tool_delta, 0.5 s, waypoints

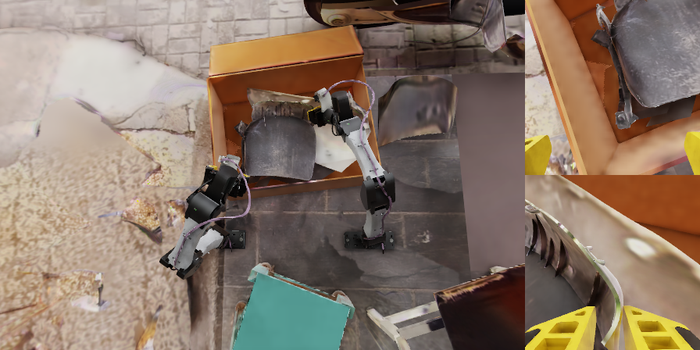R 93 1270 489, -61 65 45, 77 36 52, 18. L -206 1096 212, 6 80 59, 96 13 -27, 89. Camera 1443, -8 98 18, 100 8 0

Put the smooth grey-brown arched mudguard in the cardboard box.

R501503497498501501534 L500500500500500500501
